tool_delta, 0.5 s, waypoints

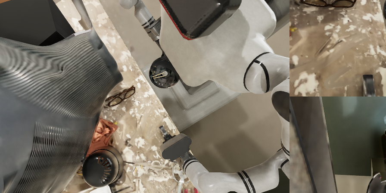R 143 854 319, 61 51 -60, -73 8 -67, 3. L 95 824 -18, -24 88 40, 86 0 51, 15. Camera 849, 0 98 19, 100 0 0

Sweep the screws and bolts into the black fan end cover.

R495491385464494517497 L500500503500500500485
